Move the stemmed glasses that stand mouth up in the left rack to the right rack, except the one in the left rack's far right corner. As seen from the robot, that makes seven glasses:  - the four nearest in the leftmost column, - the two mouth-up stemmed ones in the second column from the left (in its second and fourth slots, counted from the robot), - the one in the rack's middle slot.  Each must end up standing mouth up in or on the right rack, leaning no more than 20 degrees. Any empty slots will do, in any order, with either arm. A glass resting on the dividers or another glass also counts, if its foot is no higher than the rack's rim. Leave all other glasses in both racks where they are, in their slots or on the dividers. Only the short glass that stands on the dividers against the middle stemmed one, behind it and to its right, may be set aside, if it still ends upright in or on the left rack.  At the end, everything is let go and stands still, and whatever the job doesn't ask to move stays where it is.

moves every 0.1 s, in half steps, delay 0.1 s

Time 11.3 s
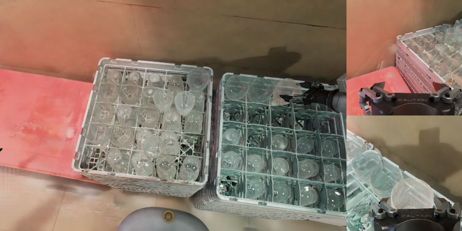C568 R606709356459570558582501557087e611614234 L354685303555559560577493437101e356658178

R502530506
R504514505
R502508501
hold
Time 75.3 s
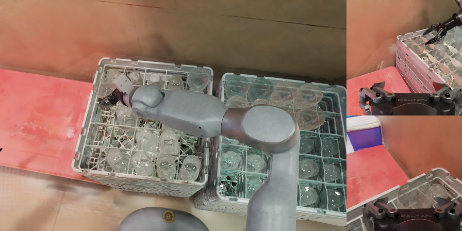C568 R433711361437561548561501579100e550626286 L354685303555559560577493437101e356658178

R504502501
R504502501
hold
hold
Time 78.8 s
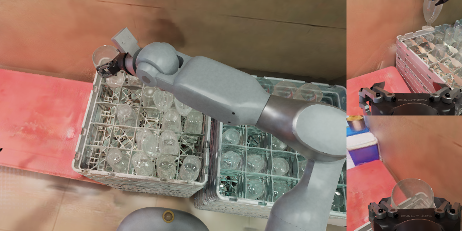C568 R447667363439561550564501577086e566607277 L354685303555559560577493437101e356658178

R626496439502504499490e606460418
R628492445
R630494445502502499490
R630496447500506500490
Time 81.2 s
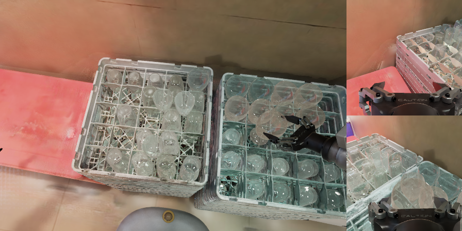C568 R577686314448561560576501565086e616638179 L354685303555559560577493437101e356658178

R504498501
R502498501
R502498501
R504498501
R502498501
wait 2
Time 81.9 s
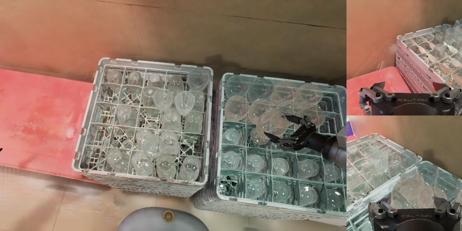C568 R577686314448561560576501565086e616638179 L354685303555559560577493437101e356658178

hold
R501514498
R502528493
R502542491
R498548494
R499550496
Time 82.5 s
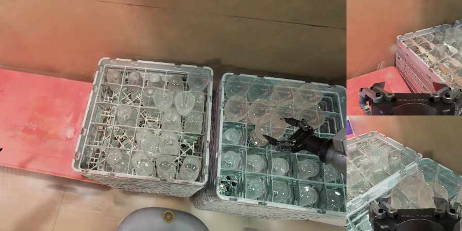C568 R577691314448561560576500565086e616638178 L354685303555559560577493437101e356658178

R499554496
R499554496
R499554496
R499552498
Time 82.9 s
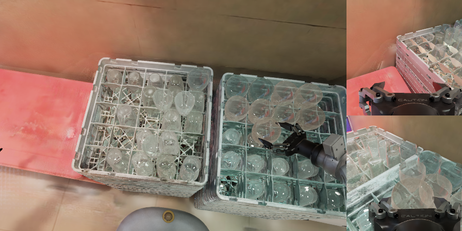C568 R577701314448561560576500565086e616636179 L354685303555559560577493437101e356658178

R499550498
R501540502
R501530504
R501516504
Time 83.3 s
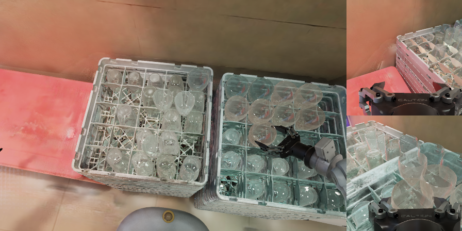C568 R577710314448561560576500565086e617633183 L354685303555559560577493437101e356658178

R502508499
hold
hold
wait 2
R498502499500500500515
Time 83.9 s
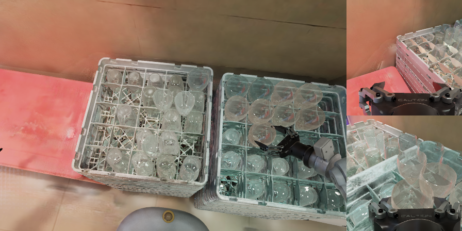C568 R578711314448561560576500565086e618632184 L354685303555559560577493437101e356658178

R498500501500500500515
R500498500500500500512
hold
R500470500
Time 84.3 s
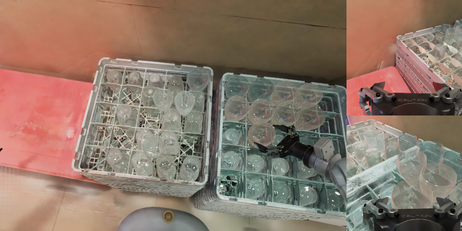C568 R577711314448561560576500565100e617633183 L354685303555559560577493437101e356658178

R501442498
R511414487
R522404473
R532410466
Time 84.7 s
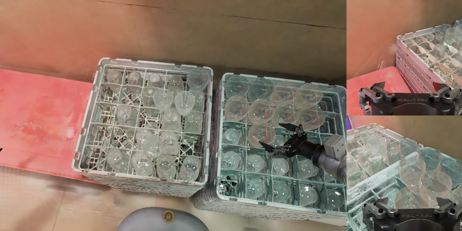C568 R579699311448562559576501565100e616638178 L354685303555559560577493437101e356658178

R536424459
R533444464
R527456472e489504476
R514478484e496494487
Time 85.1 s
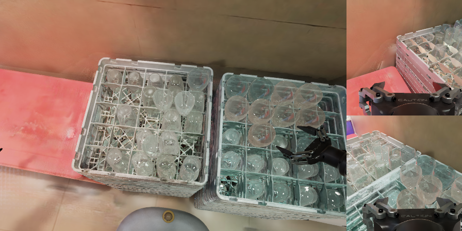C568 R586685304448561560576500565100e612645169 L354685303555559560577493437101e356658178

R505496495
hold
hold
hold
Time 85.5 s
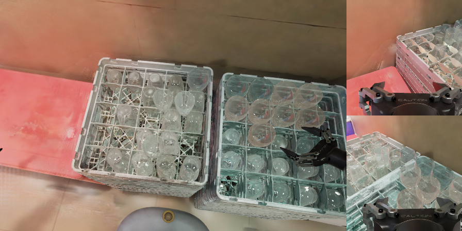C568 R587683303448561560576500565100e612645168 L354685303555559560577493437101e356658178

hold
hold
hold
hold
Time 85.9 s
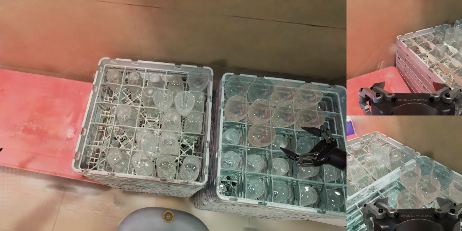C568 R587683303448561560576500565100e612645168 L354685303555559560577493437101e356658178

hold
hold
hold
hold
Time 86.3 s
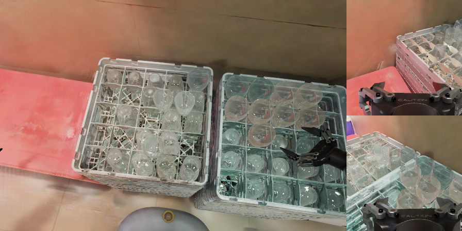C568 R587683303448561560576500565100e612645168 L354685303555559560577493437101e356658178

hold
hold
hold
hold
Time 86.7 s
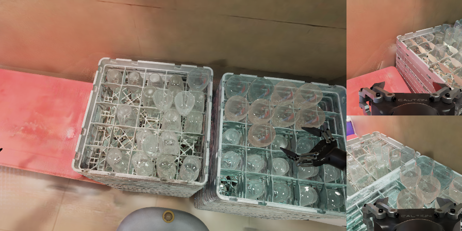C568 R587683303448561560576500565100e612645168 L354685303555559560577493437101e356658178

done
